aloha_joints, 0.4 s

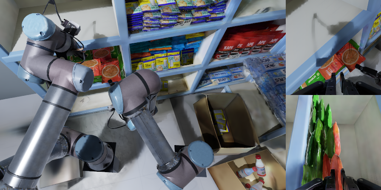R joints 129 -33 121 -275 -96 90, 411 226 470, 83 55 11, -9 -6 99, 14. L joints 73 -126 113 -104 -82 -165, 375 316 751, 47 1 -88, -43 -87 -24, 12. Camera -155 -2 1346, 48 3 -87, 5 -100 0
[1.273, -2.204, 1.968, -1.813, -1.423, -2.874, 0.13, 2.259, -0.569, 2.114, -4.798, -1.670, 1.572, 0.16]

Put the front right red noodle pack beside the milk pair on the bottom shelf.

[1.273, -2.204, 1.968, -1.813, -1.423, -2.874, 0.13, 2.425, -0.757, 2.556, -4.896, -1.811, 1.592, 0.00]
